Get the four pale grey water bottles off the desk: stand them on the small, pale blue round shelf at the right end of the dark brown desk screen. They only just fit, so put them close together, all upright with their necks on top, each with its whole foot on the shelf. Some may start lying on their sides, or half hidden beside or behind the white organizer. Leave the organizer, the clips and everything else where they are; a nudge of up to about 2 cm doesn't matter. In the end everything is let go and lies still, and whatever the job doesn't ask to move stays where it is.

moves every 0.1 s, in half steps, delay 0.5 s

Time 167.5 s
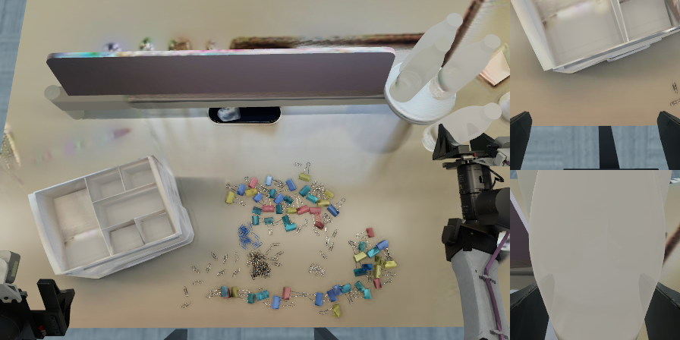C576 R607679319498492600600501503059 L410661236500576565600500500087

R498496498
R498496500
hold
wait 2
R498502513496500501490
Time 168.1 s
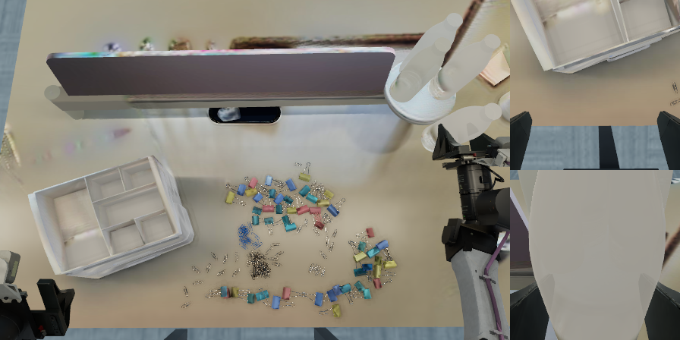C576 R607679319497491600600501503059 L410661236500576565600500500087

R499504527494500499490
R500506555489500498490
R499500584489500496490
R499512580491500496490
R499542580491502496490
R504562579489504498490
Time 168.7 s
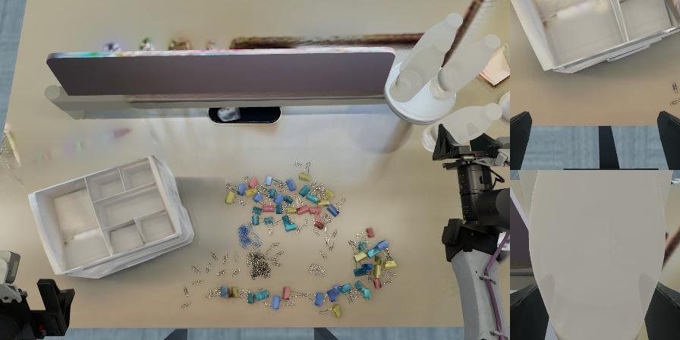C576 R607679318497493600600502503059 L410661236500576565600500500087

R510564577489506498490
R511556559491504498490
R510544551493504497490
R509534547495504497490
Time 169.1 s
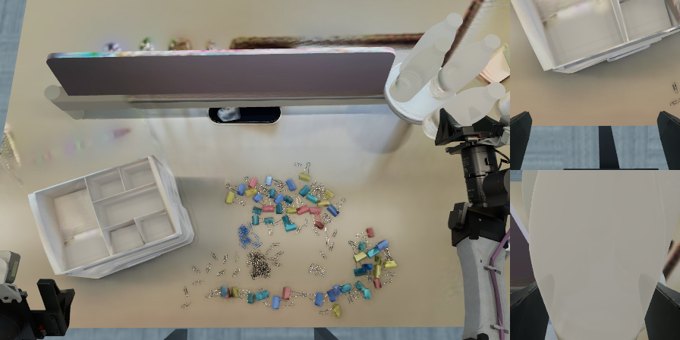C576 R606673325495494600600502505059 L410661236500576565600500500087

R507530548497504496490
R504536542495504497490
R503548540493504497490
R505554538493504497490
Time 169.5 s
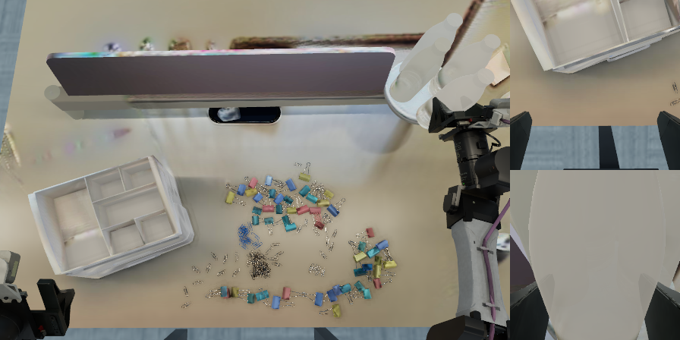C576 R605678334495498600600502505059 L410661236500576565600500500087

R505556540493504497490
R507556537493504497490
R506554531493504497490
R505552528493504497490
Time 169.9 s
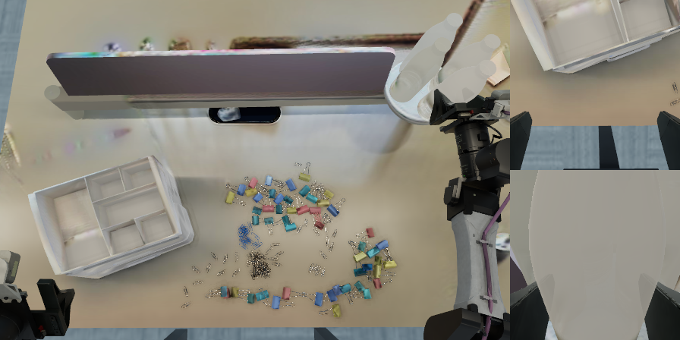C576 R606676337495496600600502505059 L410661236500576565600500500087

R505548526493504497490
R505546526493504497490
R507544525493502497490
R506544523493502497490
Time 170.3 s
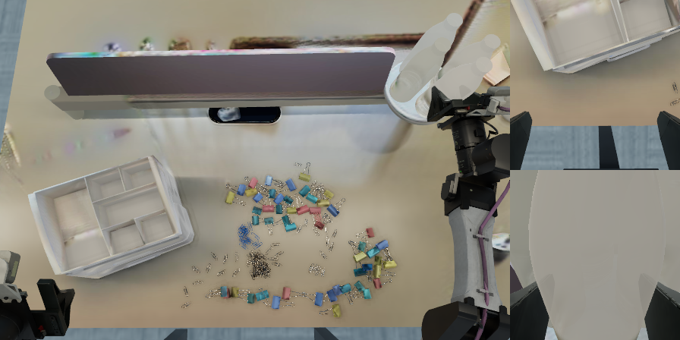C576 R605678340495496600600502505059 L410661236500576565600500500087

R504544524493502497490
R504546522493502497490
R503544518493502497490
R502536512495502497490
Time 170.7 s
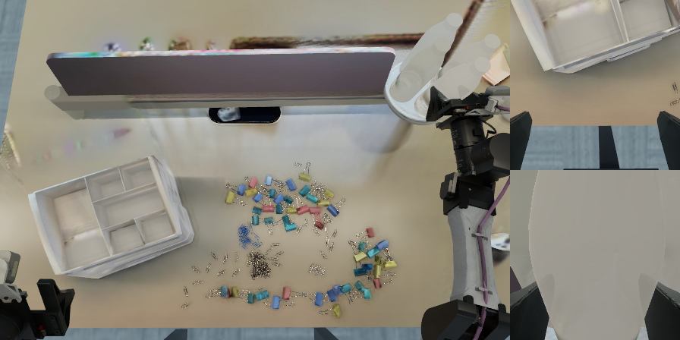C576 R605679341496497600600502504059 L410661236500576565600500500087

R501516506
R502496502
R502496502
R502496500
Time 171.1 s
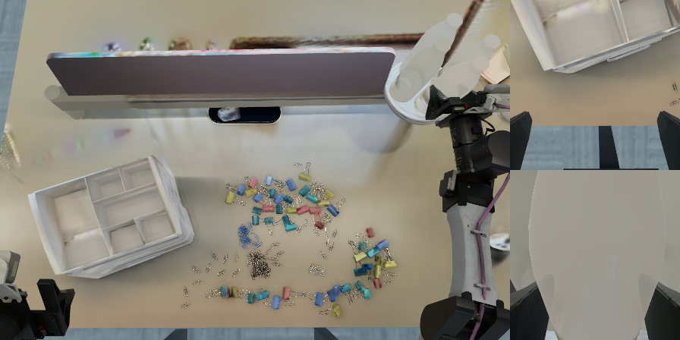C576 R606681342496498600600501504059 L410661236500576565600500500087

hold
hold
R500498500500500502514
R500498500500500502509
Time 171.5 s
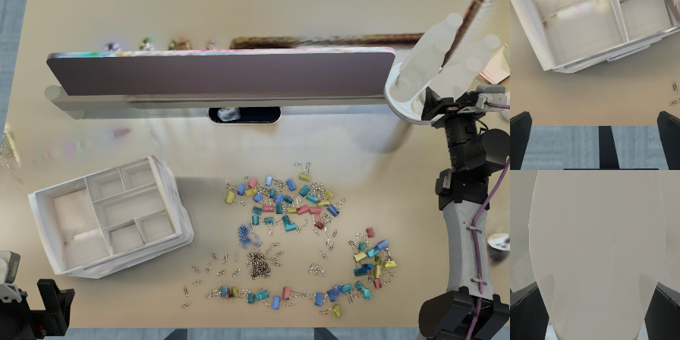C576 R606685343497500600600500503059 L410661236500576565600500500087

R500498500500500502506
R500530498491500504500
R500538498489500504500
R500538498489500504500
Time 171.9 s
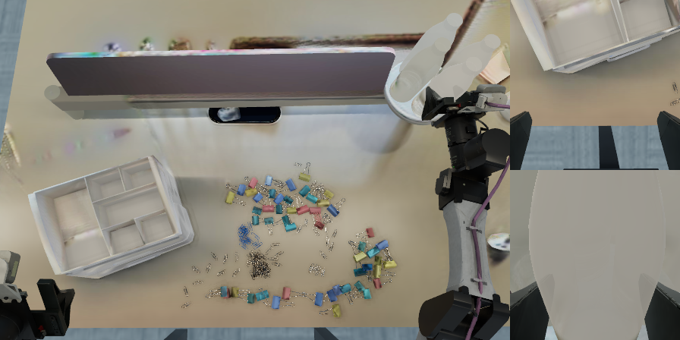C576 R606685344497500600600500503060 L410661236500576565600500500087

R500532498493500503500
R500530498492500501500
R500522498
R501508494
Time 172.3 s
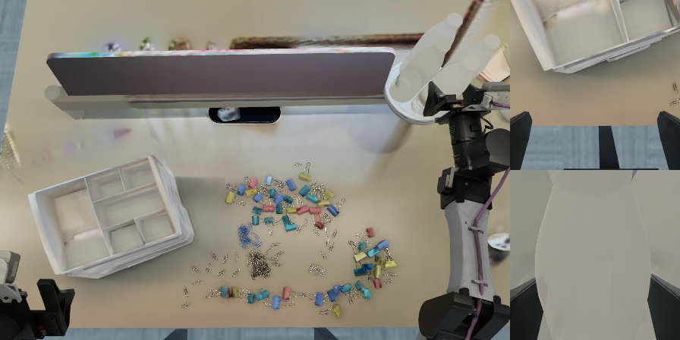C576 R606679344497495600600499503069 L410661236500576565600500500087

R502502487
R503494471
R504476455
R504448432510500498500
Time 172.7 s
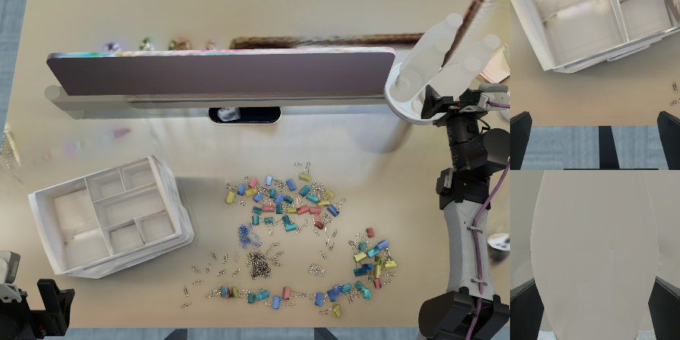C576 R606683344497498600600500503069 L410661236500576565600500500087

R506436422512500498500
R511440437512500498500
R510452447510498498500
R505472452506498499500
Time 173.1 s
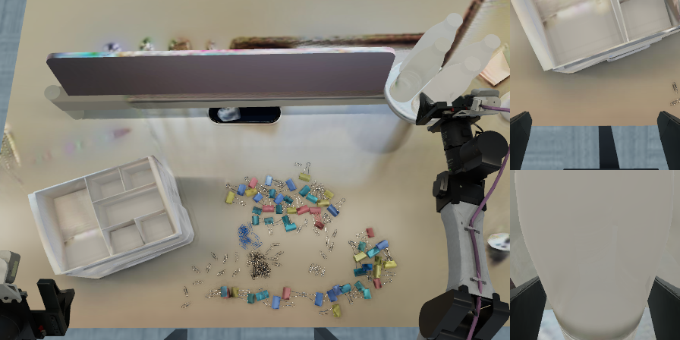C576 R605691341497504600600501503069 L410661236500576565600500500087

R503482453
R502474459506496499500
R504466465508496499500
R503464471508496499500
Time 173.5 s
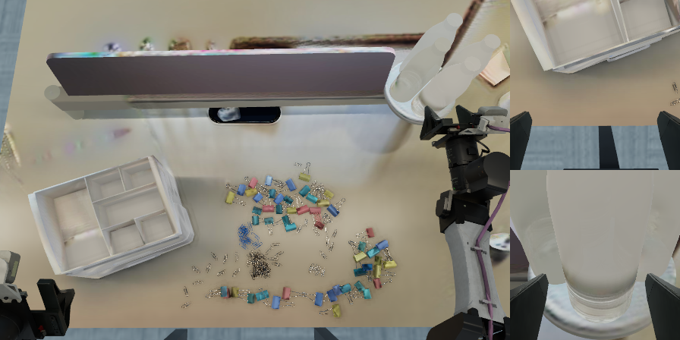C576 R606685331498501600600501502069 L410661236500576565600500500087

R503468475506496499500
R501472475506498499500
R503474475506498499500
R503474475506498499500
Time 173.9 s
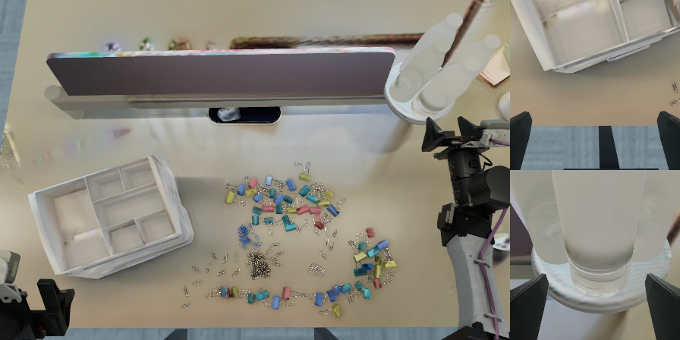C576 R606686325498502600600501502069 L410661236500576565600500500087

R504472479508498499500
R503472485508498499500
R502474489506496499500
R502476491506496499500
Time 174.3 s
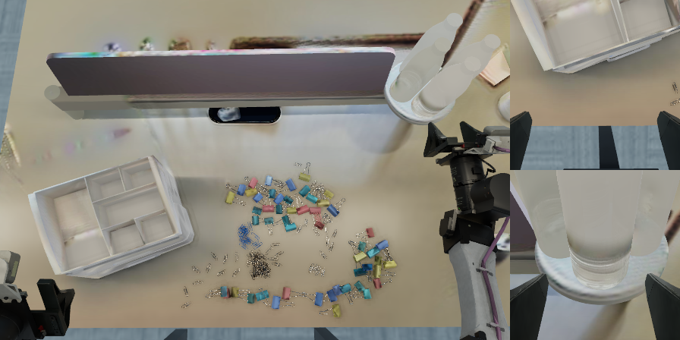C576 R606685321498502600600501502069 L410661236500576565600500500087

R503474493506496499500
R505476493506498499500
R503478493
R501482496
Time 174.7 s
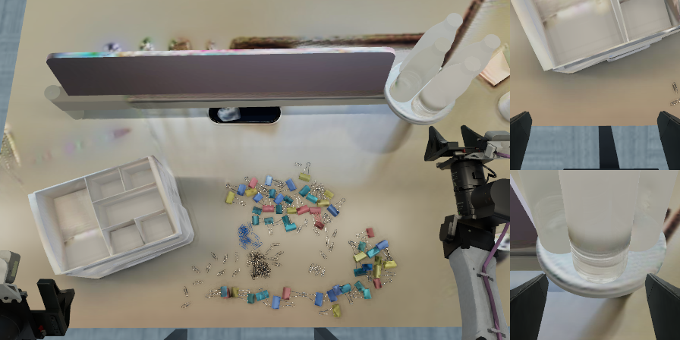C576 R606684319498502600600501502069 L410661236500576565600500500087

R500492498
hold
R500504502
R500504502
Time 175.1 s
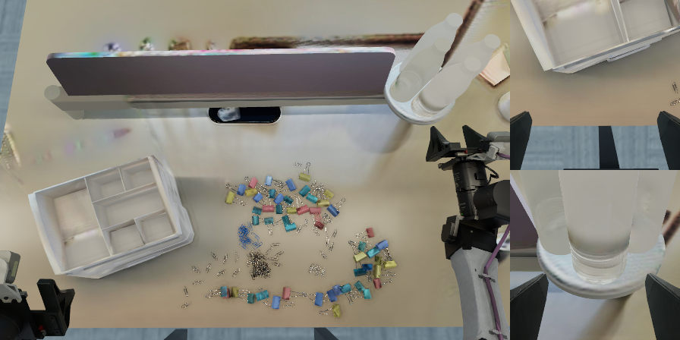C576 R606684319497501600600501503069 L410661236500576565600500500087

hold
hold
hold
R500504502
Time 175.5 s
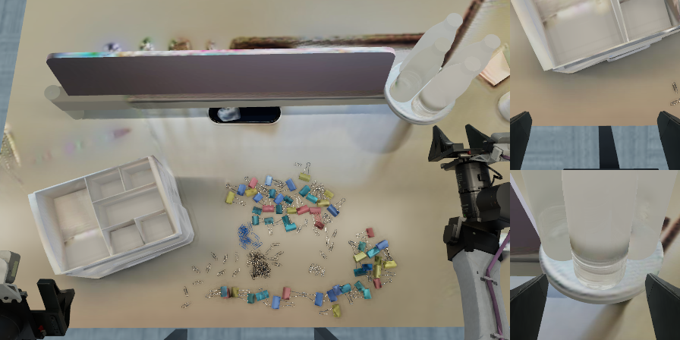C576 R606681318497499600600500503069 L410661236500576565600500500087

hold
hold
hold
hold
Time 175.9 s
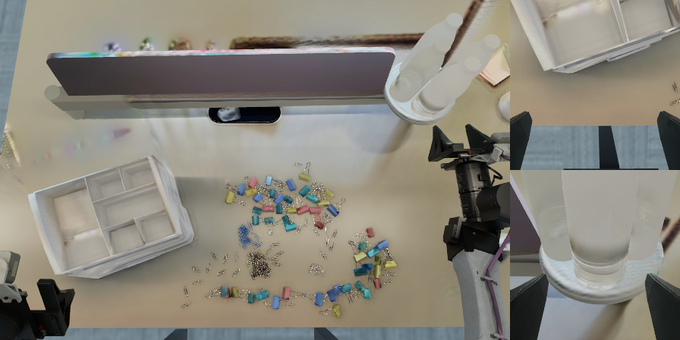C576 R606681318497499600600500503069 L410661236500576565600500500087

hold
hold
hold
hold
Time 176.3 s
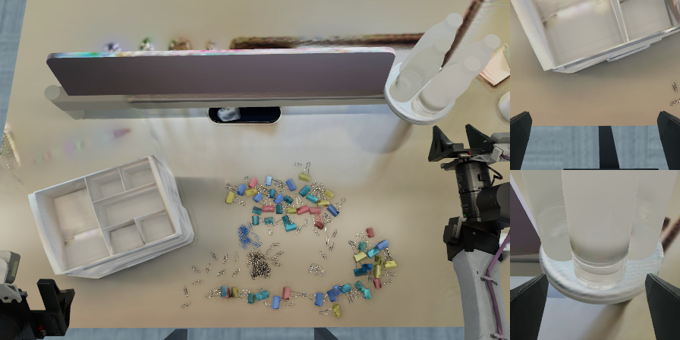C576 R606681318497499600600500503069 L410661236500576565600500500087

hold
hold
hold
hold
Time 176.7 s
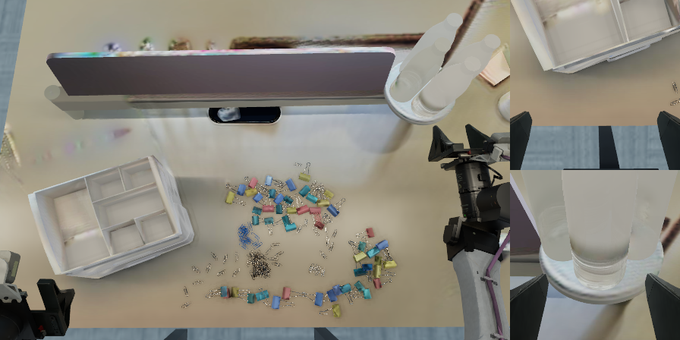C576 R606681318497499600600500503069 L410661236500576565600500500087

done
